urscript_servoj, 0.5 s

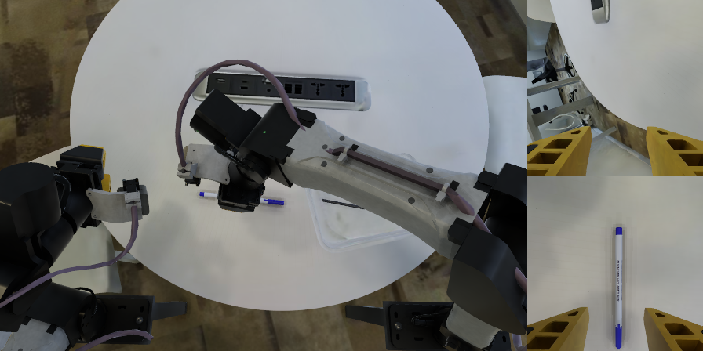R joints 56 114 89 -50 -9 -27, 224 65 92, 2 30 -95, 100 -9 -1, 40. L joints -14 32 25 -31 -7 86, 233 273 151, 79 -7 -61, -60 8 -80, 40. Camera 40 9 710, 31 1 -95, 2 -100 0
servoj([0.9702, 1.9823, 1.5540, -0.8773, -0.1534, -0.4798]) # right
rq_move(147) # right
servoj([-0.2506, 0.5553, 0.4280, -0.5331, -0.1138, 1.5009]) # left
rq_move(147) # left

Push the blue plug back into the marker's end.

servoj([0.9669, 1.9670, 1.5701, -0.8831, -0.1602, -0.4813]) # right
rq_move(146) # left
